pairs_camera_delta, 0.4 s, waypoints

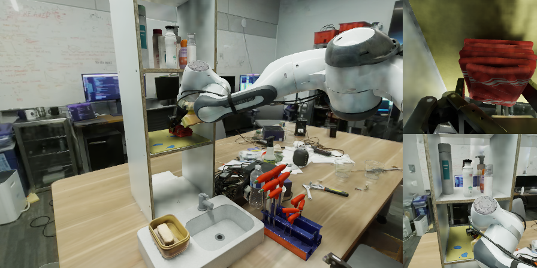R -97 -25 934, -25 58 78, -84 27 -47, 68. Camera 596, 0 -96 -28

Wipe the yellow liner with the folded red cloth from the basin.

position x=+25 y=+17 z=+14 rotation rx=+0.0 ry=+2.6 rz=-1.3 grip=-40
